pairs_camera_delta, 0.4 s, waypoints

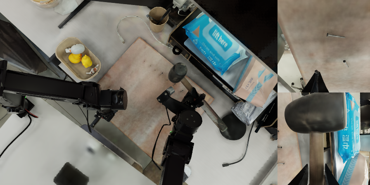R 180 -1 894, 31 -70 65, 45 -50 -74, 20. L -94 76 981, 19 30 94, 63 -77 12, 1. Camera 1022, 0 -18 -98

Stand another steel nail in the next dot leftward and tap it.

R: position x=+0 y=-1 z=-1 rotation rx=+0.1 ry=+0.0 rz=+0.0 grip=-20 | L: position x=+1 y=-3 z=-15 rotation rx=+0.1 ry=+2.7 rz=+2.8 grip=-1
